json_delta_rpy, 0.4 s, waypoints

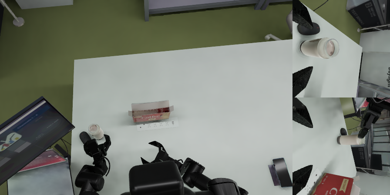R 307 33 98, 53 76 -38, 82 -57 0, 95. L 406 307 154, 79 22 -57, 27 -96 0, 95. Camera 70 10 1468, 39 -2 -92, -10 -99 -2

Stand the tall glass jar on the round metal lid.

{"right": {"rotation": {"roll": 0.0, "pitch": 0.0, "yaw": 0.1}}, "left": {"position": {"x": -17.8, "y": -3.9, "z": 2.0}, "rotation": {"roll": 0.1, "pitch": 0.3, "yaw": -0.1}}}
